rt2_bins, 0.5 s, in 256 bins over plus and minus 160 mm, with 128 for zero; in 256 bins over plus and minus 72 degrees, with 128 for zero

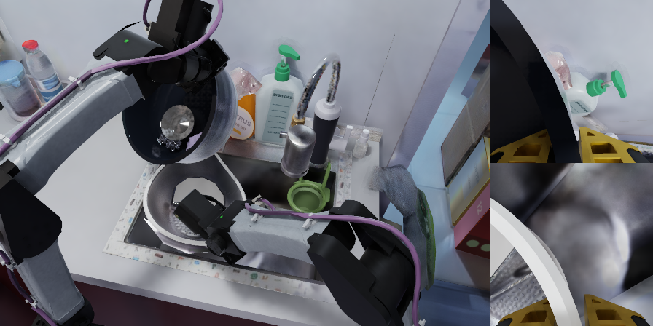R 280 75 219, 55 4 -83, -56 -72 -41, 12. L 453 146 542, 83 -8 -55, 35 -69 64, 11. Camera -141 -40 981, 63 13 -76, 20 -98 0

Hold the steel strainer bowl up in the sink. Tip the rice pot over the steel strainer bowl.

0 128 128 127 128 128 128 255 129 129 133 128 126 129 255
